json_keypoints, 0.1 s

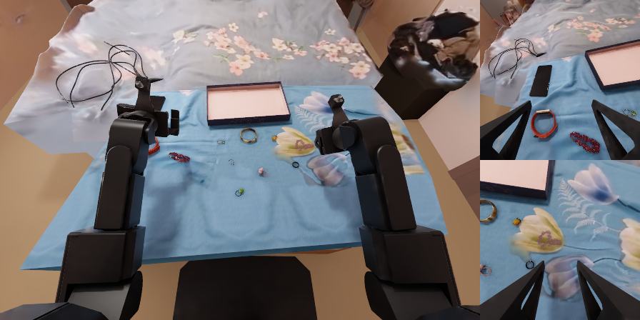R 559 -223 93, 51 4 -86, 20 -98 7, 52. L 613 268 139, 84 9 -53, 0 -99 -16, 99. Base. Camera 217 26 550, 51 0 -86, 1 -100 0
{"right": {"points": [497.7, -227.8, 195.5, 552.1, -187.9, 90.0, 566.5, -257.9, 95.3]}, "left": {"points": [512.2, 257.4, 203.2, 613.5, 209.3, 129.9, 613.0, 327.0, 148.8]}, "base": [0.0, 0.0, 0.000]}

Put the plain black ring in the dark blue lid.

{"right": {"points": [495.4, -195.9, 183.9, 533.1, -152.1, 72.7, 552.2, -221.9, 75.2]}, "left": {"points": [512.1, 257.4, 202.9, 613.5, 209.3, 129.7, 612.9, 327.0, 148.6]}, "base": [-0.1, -0.1, 0.001]}
